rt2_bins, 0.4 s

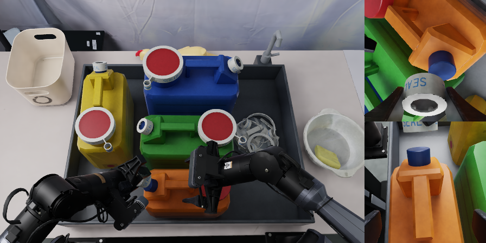R 163 -8 239, 4 66 -75, 100 -9 -3, 90. L 164 112 260, 33 -50 -80, -46 65 -60, 39. Camera 2 23 920, 42 -2 -91, -2 -100 1

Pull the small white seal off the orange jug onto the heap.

0 136 91 137 121 148 72 24 138 105 144 125 131 119 255
